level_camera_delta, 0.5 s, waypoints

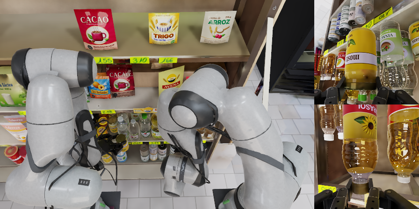R 166 953 577, 30 9 95, -95 -2 30, 30. L -192 1033 555, 59 50 63, -73 1 68, 54. Camera 872, 0 80 61, 100 0 0

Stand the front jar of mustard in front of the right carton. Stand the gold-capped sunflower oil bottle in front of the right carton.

R551287487498526498470 L647330494501520501460
